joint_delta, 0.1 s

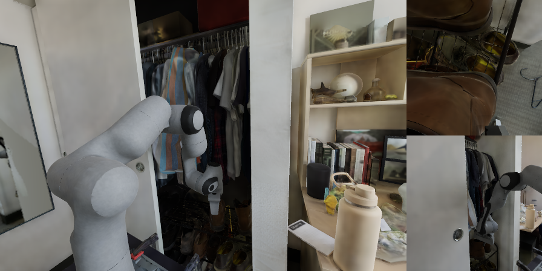R joints 0 56 2 -108 12 171 101, 608 17 -88, 13 7 -99, -91 -38 -14, 13. Camera -158 -408 490, 83 53 -17, 52 -85 -6

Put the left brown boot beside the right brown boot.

R508511487548509468529487
